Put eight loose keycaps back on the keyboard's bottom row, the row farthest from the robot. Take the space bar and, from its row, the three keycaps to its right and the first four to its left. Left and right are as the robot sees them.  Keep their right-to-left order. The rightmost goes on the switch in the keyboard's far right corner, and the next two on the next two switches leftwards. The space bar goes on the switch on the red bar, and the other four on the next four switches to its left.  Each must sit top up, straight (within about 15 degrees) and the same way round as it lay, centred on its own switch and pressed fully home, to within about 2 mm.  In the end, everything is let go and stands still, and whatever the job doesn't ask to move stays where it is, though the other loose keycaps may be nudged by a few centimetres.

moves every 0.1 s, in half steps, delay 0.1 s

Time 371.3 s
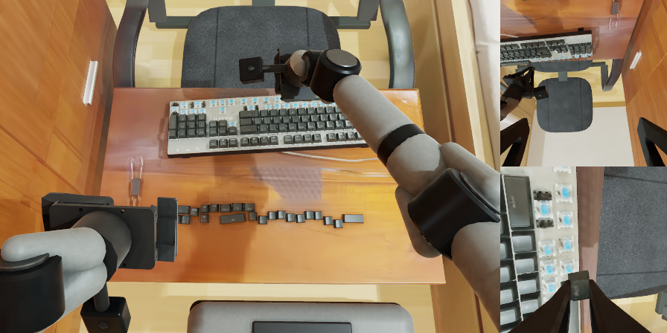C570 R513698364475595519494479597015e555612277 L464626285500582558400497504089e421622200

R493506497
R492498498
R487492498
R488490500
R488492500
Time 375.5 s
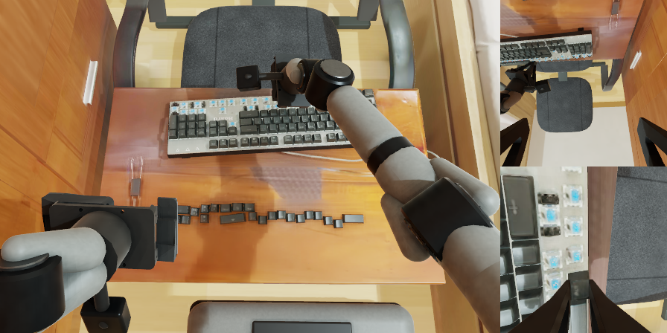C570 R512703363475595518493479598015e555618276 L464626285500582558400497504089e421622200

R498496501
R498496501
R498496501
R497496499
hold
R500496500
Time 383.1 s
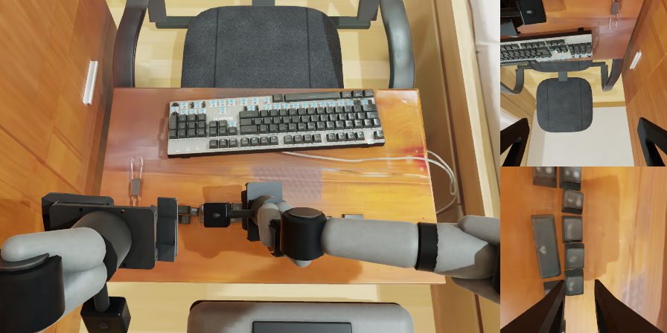C570 R497707305469589534496464593024e584630265 L464626285500582558400497504089e421622200

R500516496
R503518493
R505518492
R506516491
R506516491
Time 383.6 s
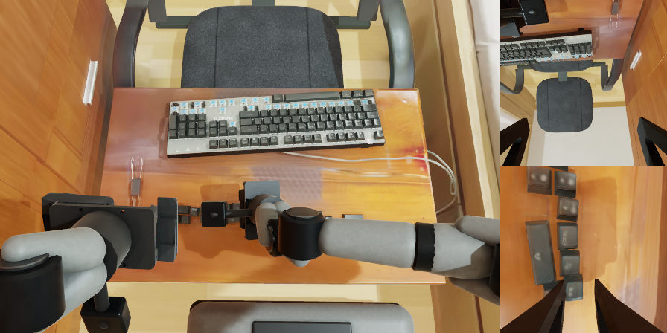C570 R496707306468588535496462592024e584631265 L464626285500582558400497504089e421622200

R508516490
R508516490
R507516489
R508516490
R507516489
R506516487
R507514484
R507514481
R506512480
R507504481
R508498483
R508488486
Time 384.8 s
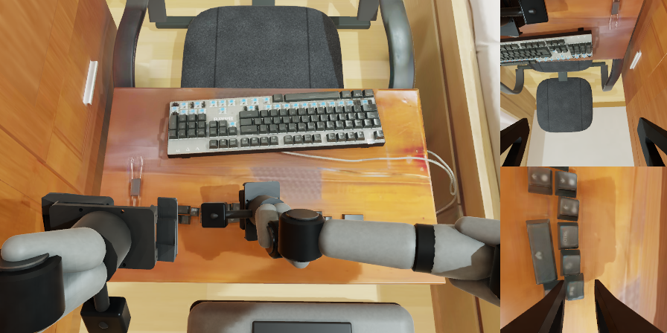C570 R496707305468588536496461592024e584631265 L464626285500582558400497504089e421622200

R505478490
R501468502
R501464513
R502470522497504499500
R501476525
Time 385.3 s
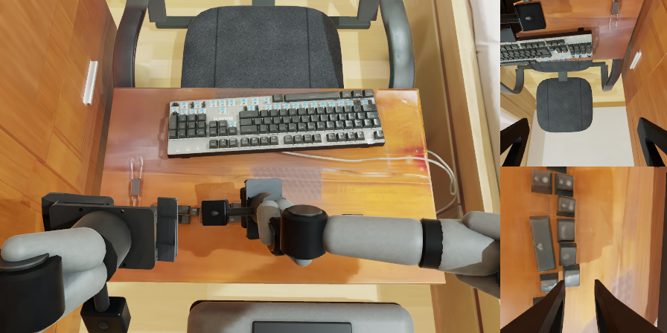C570 R497702306470589535496463593024e585628265 L464626285500582558400497504089e421622200

R498504508496504500500
R494522499
R496528490
R496520486
R493508488
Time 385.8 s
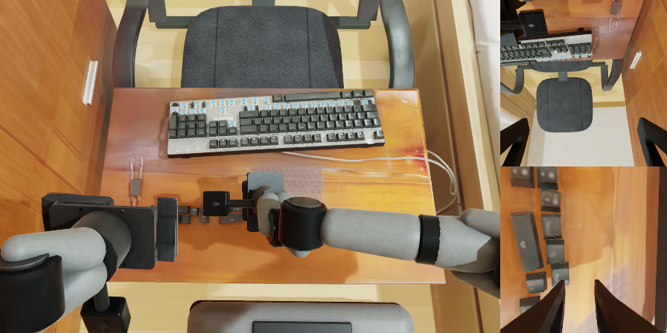C570 R498704308471590534499464593024e584629266 L464626285500582558400497504089e421622200

R494506490
R495502496
R495500496
R496498498
R496500498
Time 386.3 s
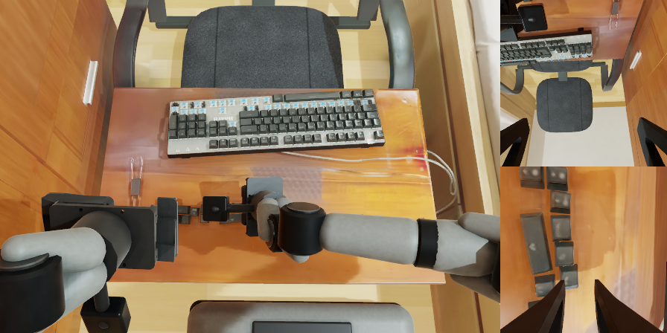C570 R497705306471589534499464593024e584630265 L464626285500582558400497504089e421622200

R496500498
R496498498
R497498499
R494498499
R496498498
R497498499
R497498499
R496498498
R497498499
R497498499
R497498499
R496498498
R497498499
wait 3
R497498499
hold
R497502499
R496504498
R496504498
R499506498
R500510500
R499512498
R499514498
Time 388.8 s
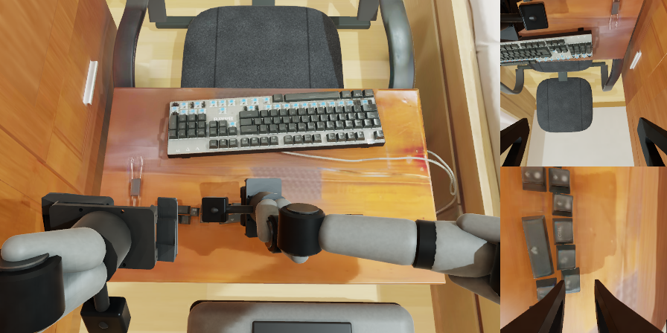C570 R497706306470589534498464593024e584631265 L464626285500582558400497504089e421622200

R497512499
R498512501
R499512498
R499512498
R500510500
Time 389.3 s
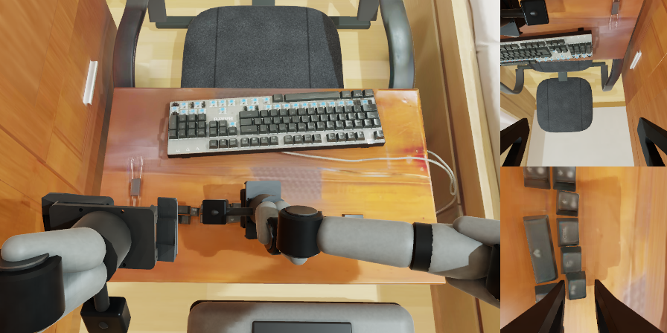C570 R497709306470589534498464593024e583632264 L464626285500582558400497504089e421622200

R498506501
hold
hold
hold
hold
R500500500500500500485
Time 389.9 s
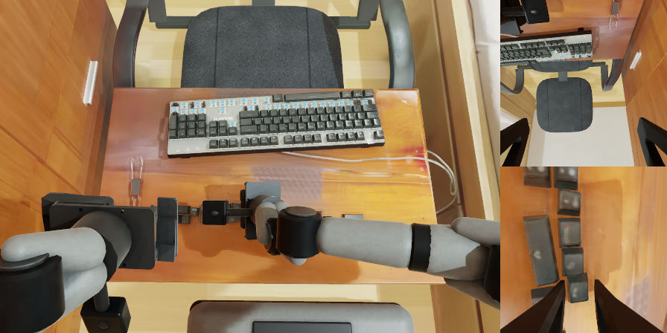C570 R496710306470589534499464593024e583632264 L464626285500582558400497504089e421622200

R500500500500500500485
R500500500500500500494
R500500500500500500495
R503492501500500500495
R504484500500500500495
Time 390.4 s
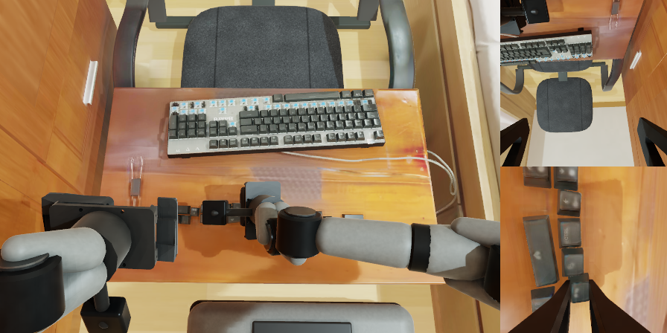C570 R496710306470589534499464593015e583632264 L464626285500582558400497504089e421622200

R509464506500500500504
R514448515
R517434532494500499500
R516424544492500498500
R515428571492498498500
